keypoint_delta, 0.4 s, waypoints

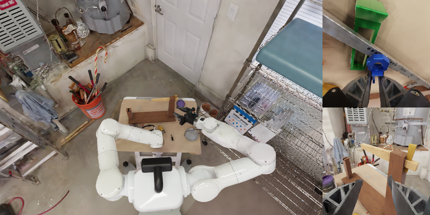R 116 1016 572, -73 31 61, 64 0 77, 39. L -54 1266 519, -18 83 53, -98 -15 -10, 12. Camera 1283, 2 86 50, 100 -2 0

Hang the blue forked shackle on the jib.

R500500500497500496503500503 L479394531538533450512521458
